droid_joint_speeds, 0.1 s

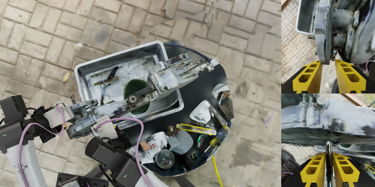R joints 66 107 101 -53 18 25, 237 154 223, 49 33 -81, 58 -81 3, 16. L joints 32 83 85 -86 24 82, 250 327 235, 29 -30 -91, -78 -63 -4, 29. Camera 241 48 1193, 14 2 -99, 15 -99 0

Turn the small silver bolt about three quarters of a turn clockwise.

[0.00, 0.01, 0.01, 0.00, 0.00, 0.00, 1.00, 0.00, -0.15, -0.11, 0.21, 0.01, 0.04, 0.73]
